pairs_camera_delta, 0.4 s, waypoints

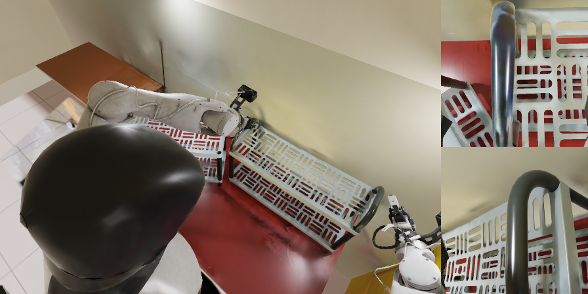R 562 194 759, 33 -53 78, 54 78 30, 101. L 111 -112 970, 49 -10 87, 77 52 -37, 99. Camera 1111, 0 -60 -80

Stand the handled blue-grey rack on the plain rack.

R: position x=-12 y=-5 z=+23 rotation rx=-0.4 ry=-0.3 rz=-0.3 grip=-44 | L: position x=-6 y=+7 z=+20 rotation rx=-0.1 ry=+0.1 rz=+0.7 grip=-42
